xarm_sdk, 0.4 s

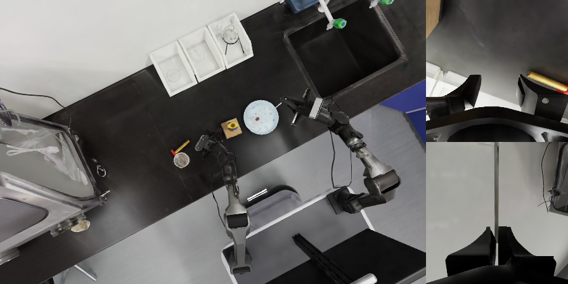R 558 -157 338, 78 63 1, -63 78 1, 2. L 596 185 66, 66 16 -73, -49 84 -26, 49. Camera 461 208 1237, 8 -4 -100, -45 -89 0
right.set_servo_cartesian([557.9, -157.3, 338.2, 43.4, 89.3, 82.6])
right.set_gripper_position(19)
left.set_servo_cartesian([596.4, 184.6, 65.9, -160.8, 39.0, -137.4])
left.set_gripper_position(472)

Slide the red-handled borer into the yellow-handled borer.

right.set_servo_cartesian([557.8, -157.2, 338.1, 37.6, 89.4, 76.7])
right.set_gripper_position(0)
left.set_servo_cartesian([602.2, 240.5, 62.0, -165.5, 42.9, -123.2])
left.set_gripper_position(464)
